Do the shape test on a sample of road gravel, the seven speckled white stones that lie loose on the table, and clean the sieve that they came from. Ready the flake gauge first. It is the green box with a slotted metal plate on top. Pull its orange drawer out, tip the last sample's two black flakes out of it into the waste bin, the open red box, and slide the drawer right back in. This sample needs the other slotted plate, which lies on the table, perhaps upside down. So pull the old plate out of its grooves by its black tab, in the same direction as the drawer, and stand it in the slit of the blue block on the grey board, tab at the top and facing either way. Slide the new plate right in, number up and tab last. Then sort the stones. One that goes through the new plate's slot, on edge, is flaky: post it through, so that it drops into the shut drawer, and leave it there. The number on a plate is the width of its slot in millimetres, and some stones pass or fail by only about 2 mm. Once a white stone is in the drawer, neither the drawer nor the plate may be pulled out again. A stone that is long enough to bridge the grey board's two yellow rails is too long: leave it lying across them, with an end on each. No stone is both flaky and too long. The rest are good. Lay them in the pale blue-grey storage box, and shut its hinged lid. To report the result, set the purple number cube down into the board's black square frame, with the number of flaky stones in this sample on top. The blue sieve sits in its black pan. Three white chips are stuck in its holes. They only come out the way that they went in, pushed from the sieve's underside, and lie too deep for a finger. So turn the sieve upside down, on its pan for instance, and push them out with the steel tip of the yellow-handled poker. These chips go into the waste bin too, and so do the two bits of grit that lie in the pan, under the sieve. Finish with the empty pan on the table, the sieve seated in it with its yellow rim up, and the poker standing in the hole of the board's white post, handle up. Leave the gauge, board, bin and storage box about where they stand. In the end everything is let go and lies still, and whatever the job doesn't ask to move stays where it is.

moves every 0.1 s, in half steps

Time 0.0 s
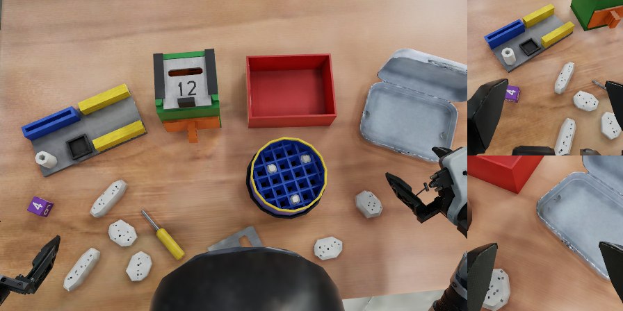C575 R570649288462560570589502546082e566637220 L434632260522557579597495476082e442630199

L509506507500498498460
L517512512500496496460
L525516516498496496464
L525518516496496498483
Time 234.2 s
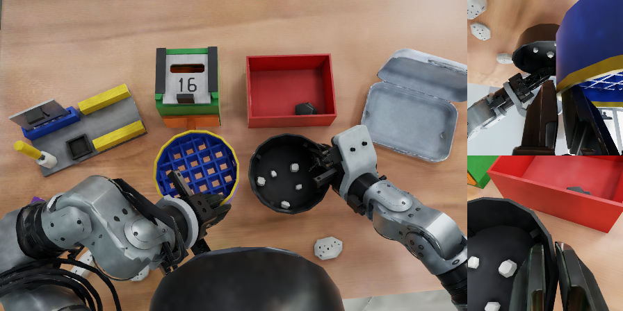C575 R534658296453558567587517546008e582621230 L499636270552578535444500583006e439616251

R498450520515496487492
R501420534524496478492
R502406540529496475492
R508408545533496473492
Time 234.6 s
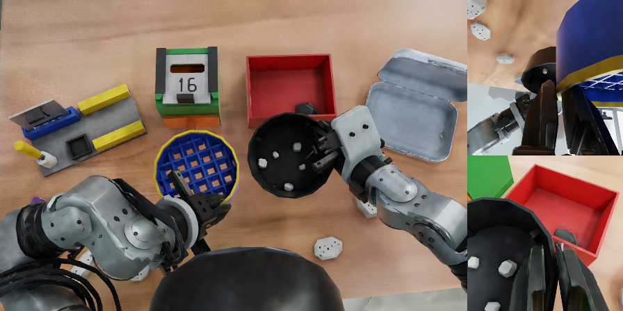C575 R533643302457552574586499551008e583617235 L499636270552578535444500583006e439616251

R516420548533498473492
R523436550535500473492
R531442555537502473492
R535452558539502474492
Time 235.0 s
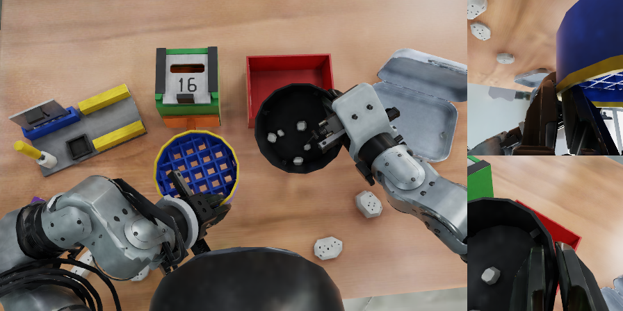C575 R535632310461541582583477551008e584613240 L499636270552578535444500583006e439616251

R538458562541504474492
R540466564543506474492
R542468564543508474492
R540472566539510472492
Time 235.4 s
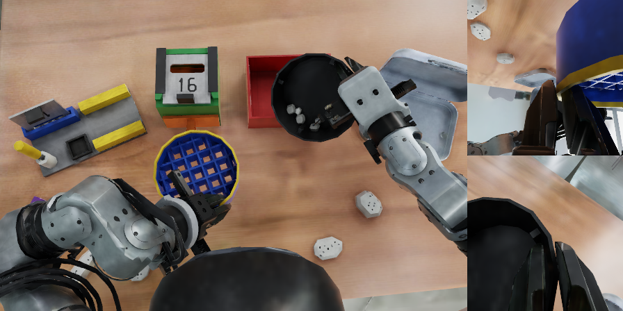C575 R540626320467526591579455542008e583613242 L499636270552578535444500583006e439616251

R536476568537512469492
R530482567531516465492
R528488567528518462492
R522496564522522460492
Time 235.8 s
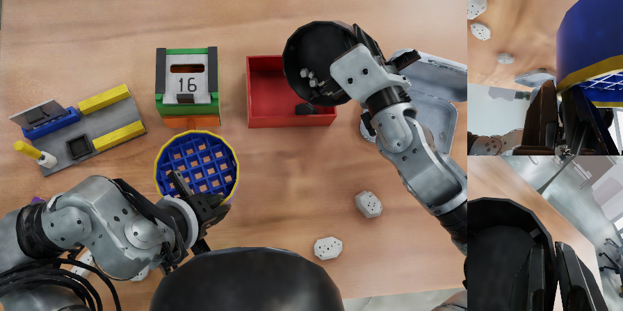C575 R543623331476515596571435527008e579614248 L499636270552578535444500583006e439616251

R520506562516526457492
R510508547514524455492
R505506535517522453492
R493502509522514456492
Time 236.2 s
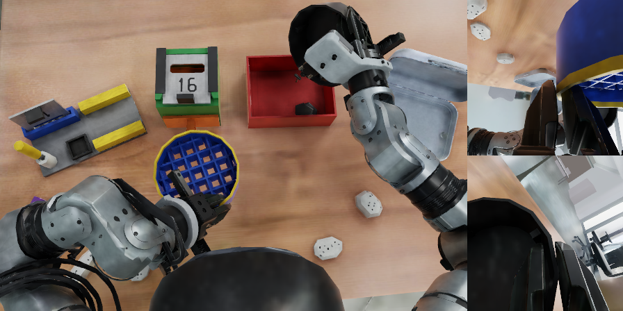C575 R542625338489511599556418515008e573615255 L499636270552578535444500583006e439616251

R484496494528508458492
R478488482534502459492
R466484475536498461492
R464484472536498461492
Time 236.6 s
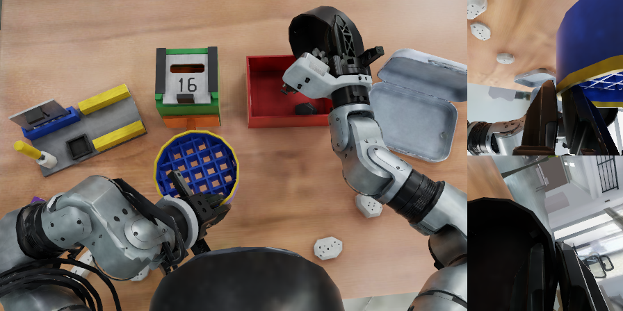C575 R537625335489498599536407502008e571617256 L499636270552578535444500583006e439616251

R465486470536498461492
R465486470538498461492
R465486469540496464492
R463490466540496464492
